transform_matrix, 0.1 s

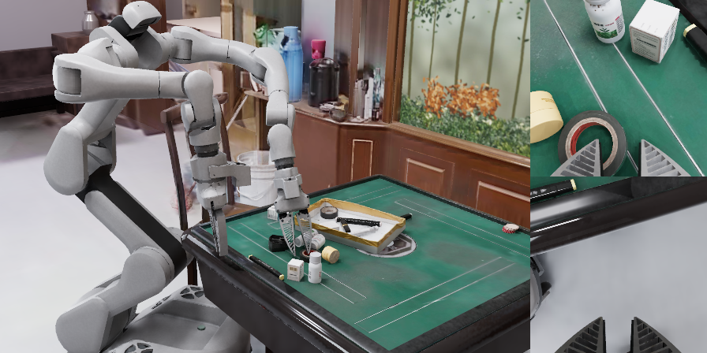R 446 -390 150, 14 -4 -99, 62 -78 11, 22. L 558 -90 23, 32 -34 -89, -88 -45 -14, 31. Camera 1032 -1661 847, -33 88 -34, 94 35 0
right matrix: 0.772 0.621 0.136 0.446 0.631 -0.775 -0.038 -0.390 0.082 0.115 -0.990 0.150; gripper: 0.022
left matrix: 0.349 -0.882 0.317 0.558 -0.828 -0.449 -0.337 -0.090 0.440 -0.145 -0.886 0.023; gripper: 0.031

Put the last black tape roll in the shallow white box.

right matrix: 0.772 0.621 0.135 0.446 0.630 -0.776 -0.037 -0.390 0.081 0.114 -0.990 0.150; gripper: 0.023
left matrix: 0.344 -0.881 0.324 0.562 -0.828 -0.448 -0.338 -0.092 0.443 -0.152 -0.883 0.024; gripper: 0.000
